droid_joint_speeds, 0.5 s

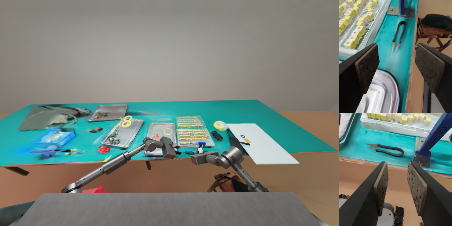R joints 92 -100 -105 -112 1 72 20, 444 -206 91, 56 11 -82, 21 -98 1, 23. L joints 60 114 -59 -73 -37 47 32, 500 -77 64, 18 -73 -65, -97 -24 0, 44. Torso joints 227. Base. Camera 80 -1 760, 80 0 -61, 0 -100 0

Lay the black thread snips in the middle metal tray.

[-0.32, 0.19, 0.10, -0.19, 0.16, -0.14, -0.05, 0.71, -0.26, 0.13, 0.01, 0.47, -0.27, -0.20, 0.27, 0.44, 0.000, 0.000, 0.000, -0.004]
